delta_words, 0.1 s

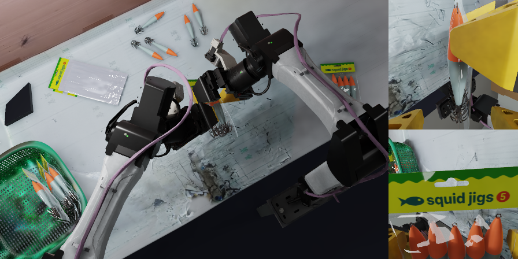R 36 883 307, -67 69 -27, 64 72 27, 90. L 17 848 232, 64 73 25, 67 -69 29, 58. Camera 1059, 0 97 26, 100 0 0

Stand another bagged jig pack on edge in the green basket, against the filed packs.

R right 1 down 4 tipnear 1 close 15 L right 9 down 12 away 6 tipaway 1 close 1
